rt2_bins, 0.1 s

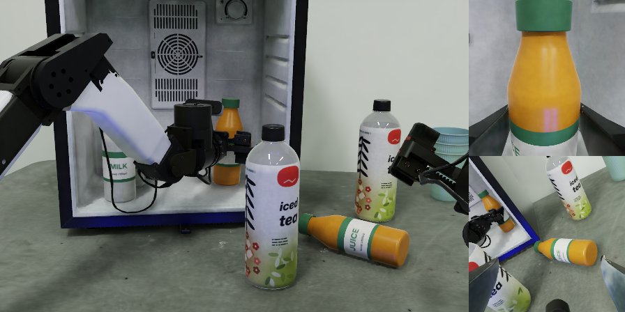R 231 -248 177, 94 27 -22, 12 -85 -51, 88. L 620 59 131, 98 -17 -6, -17 -99 -3, 56. Camera -339 -108 346, 96 15 -25, 16 -99 0

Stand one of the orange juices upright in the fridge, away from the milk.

0 128 128 128 128 128 128 0 129 128 126 128 128 128 134
